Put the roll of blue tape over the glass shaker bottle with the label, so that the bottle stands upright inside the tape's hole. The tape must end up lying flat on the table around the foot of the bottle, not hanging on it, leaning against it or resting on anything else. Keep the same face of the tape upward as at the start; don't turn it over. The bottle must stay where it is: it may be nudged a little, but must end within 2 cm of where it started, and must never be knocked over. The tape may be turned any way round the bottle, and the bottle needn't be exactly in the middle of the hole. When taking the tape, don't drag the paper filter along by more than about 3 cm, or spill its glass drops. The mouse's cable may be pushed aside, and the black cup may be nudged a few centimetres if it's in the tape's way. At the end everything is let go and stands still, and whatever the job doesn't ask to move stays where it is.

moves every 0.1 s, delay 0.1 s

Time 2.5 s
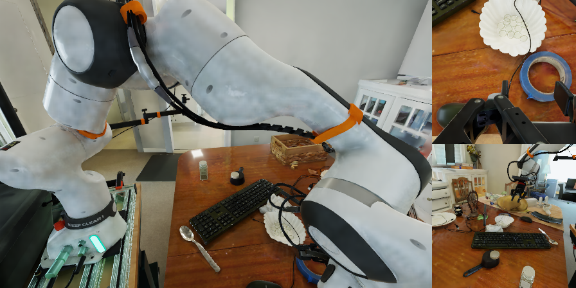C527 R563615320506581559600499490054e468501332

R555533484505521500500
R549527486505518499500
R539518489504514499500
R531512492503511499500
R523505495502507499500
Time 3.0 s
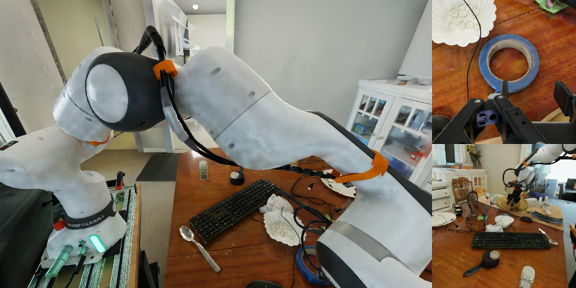C527 R577628315520578559595500469054e475515327

R517500498502505499500
R513497499502503500500
R511496499502503500500
R509496499502503500500
R508497500
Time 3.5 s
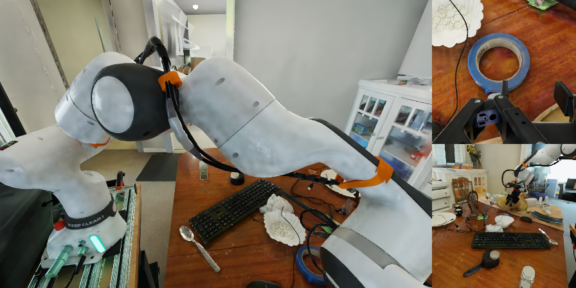C527 R580629314522578559594500465054e477518326

R506498500
R504499500
R502500501
hold
hold
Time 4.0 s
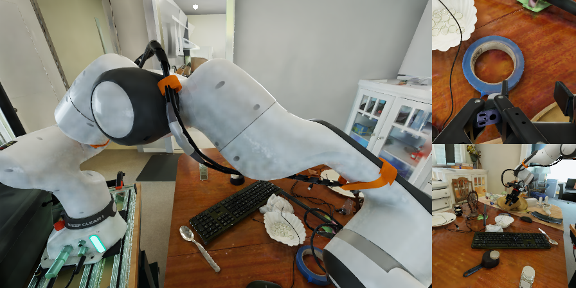C527 R582629313523577560593500463054e477519326

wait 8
R500502502
R501505504
R503513511
R505520517
R507529524
R510536527
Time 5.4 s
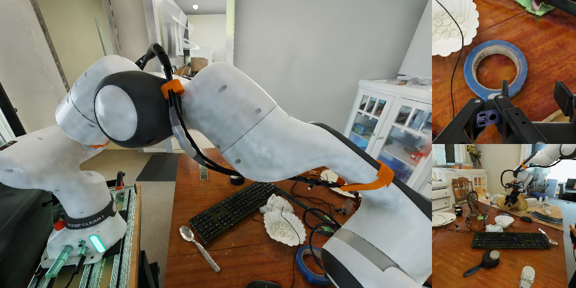C527 R582631317522576561593502464054e478520326

R512537526
R513535523497500499500
R512530517497500498500
R512525512497500498500
R510520508497500498500
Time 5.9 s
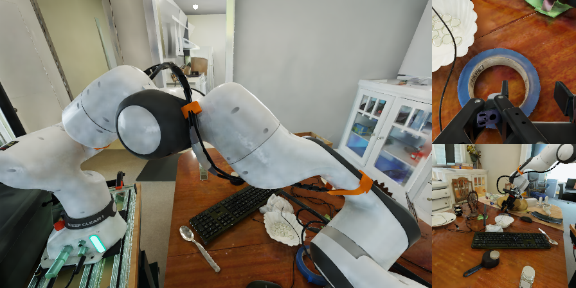C527 R585642327522576562593503464054e480526329

R509516505497500498500
R508513503498501498500
R508510502
R507508501
R506507500497500498500
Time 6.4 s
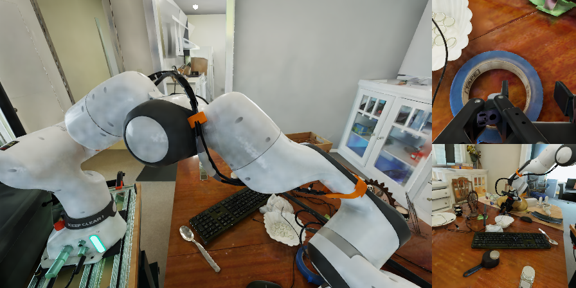C527 R586646330522575562593502464054e482529330

R505506499497500499500
R505505499497500499500
R504505499497500499500
R504506499
R503505499498500499460
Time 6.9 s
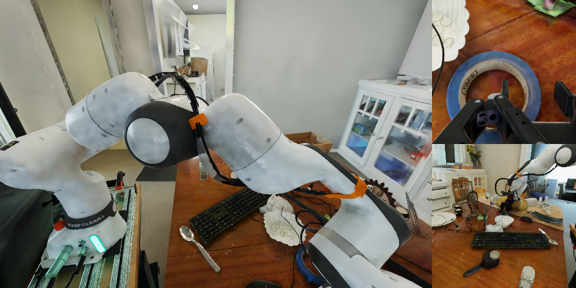C527 R587646330522576561593502464054e482530330

R501504499498500499460
R500502499499500500460
R500501499499500500460
R499499499500500500467
R499499499500500500476
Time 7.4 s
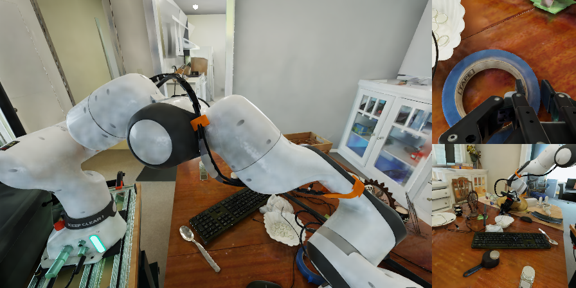C527 R588648330523577560593500463022e482531331

R499499499500500500480
R499499499500500500480
R499499499500500500480
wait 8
R500498498
R501497497
R502491496
R504486495
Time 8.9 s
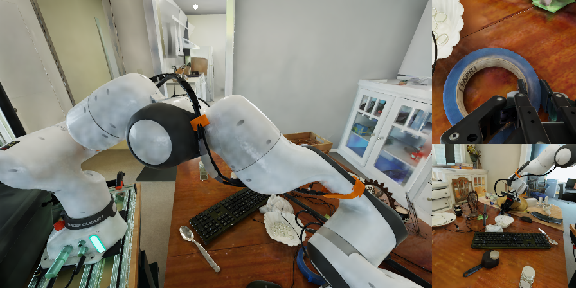C527 R588647329523577560593500463020e482530330

R505473495
R506461495
R500450501501498501490
R495443507502497503490
R483443520502496504490
